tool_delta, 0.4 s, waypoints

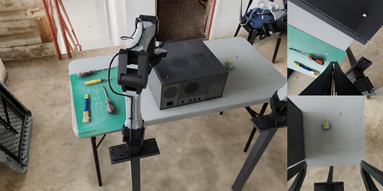R 608 604 1047, -10 90 43, 98 1 21, 98. L 17 685 876, 0 100 3, 73 2 -68, 5. Camera 906, 0 69 72, 100 0 0

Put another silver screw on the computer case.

R500500500 L566545507499501444495
